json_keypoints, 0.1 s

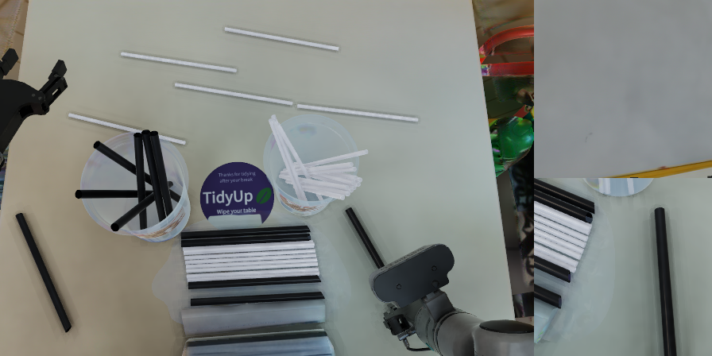R 217 -182 18, 23 4 -97, 45 -89 7, 31. L 517 326 203, 93 -26 -26, -27 -96 1, 64. Camera 167 23 849, 29 0 -96, -1 -100 0
{"right": {"points": [189.7, -186.6, 134.4, 205.9, -159.4, 15.9, 228.7, -204.6, 19.5]}, "left": {"points": [405.4, 357.4, 234.3, 505.9, 285.8, 203.4, 528.2, 367.0, 202.5]}}

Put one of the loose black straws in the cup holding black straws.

{"right": {"points": [190.1, -185.5, 127.8, 206.4, -158.6, 9.4, 228.8, -203.0, 12.8]}}
